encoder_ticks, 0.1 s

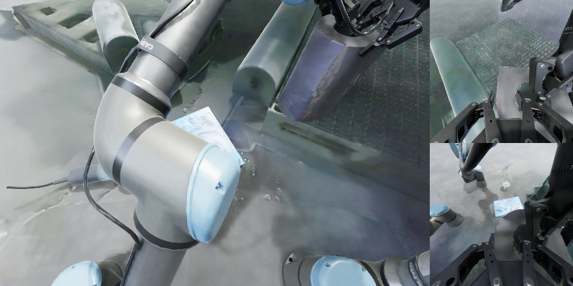R joints -98 -106 -56 -125 121 -122, 518 -365 448, -16 57 -81, 95 31 3, 53. L joints -122 -132 -27 -81 74 30, 618 -338 451, 25 -52 -82, -92 -40 -3, 54. Camera 72 2 745, 49 -3 -87, -2 -100 2
933,844,1413,630,3427,664,53,658,550,1737,1127,2886,2389,54

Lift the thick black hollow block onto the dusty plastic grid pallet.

935,846,1408,632,3426,666,58,660,558,1722,1133,2886,2390,58
